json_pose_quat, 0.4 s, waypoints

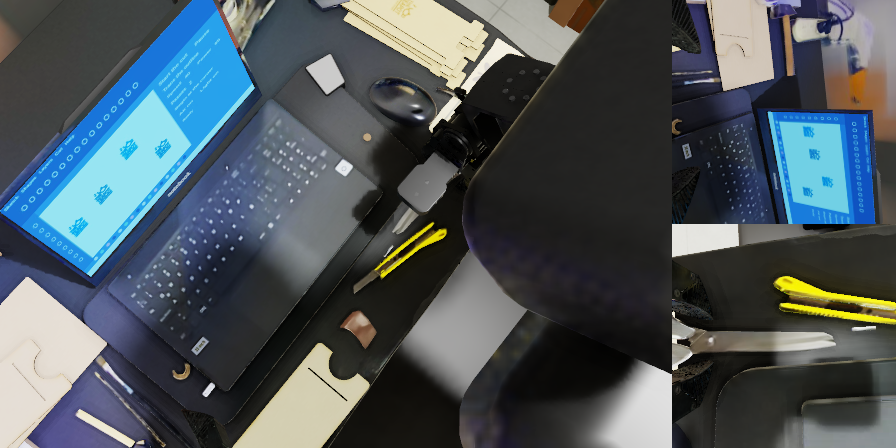R 186 -194 10, 0 0 -100, 100 -4 0, 40. L 262 326 203, 78 -23 -58, -26 -96 3, 95. Camera 138 134 1007, 13 -16 -98, -77 -64 0
{"right": {"position": [0.186, -0.194, 0.010], "rotation": [0.002, -0.723, -0.691, 0.002], "gripper": 0.040}, "left": {"position": [0.262, 0.326, 0.203], "rotation": [0.072, 0.882, -0.112, 0.452], "gripper": 0.095}}

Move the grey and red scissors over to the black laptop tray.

{"right": {"position": [0.186, -0.194, 0.014], "rotation": [0.002, -0.720, -0.694, 0.002], "gripper": 0.000}}
